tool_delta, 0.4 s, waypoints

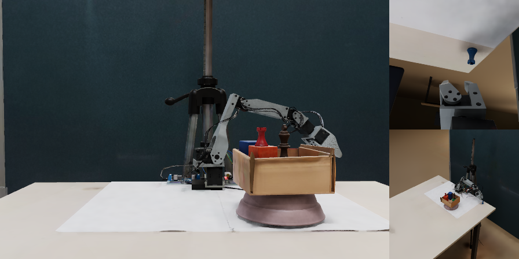R 266 74 656, 72 69 9, -24 13 96, 21. Camera 141, 0 5 100, 100 0 0

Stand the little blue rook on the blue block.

R504519513494500512501
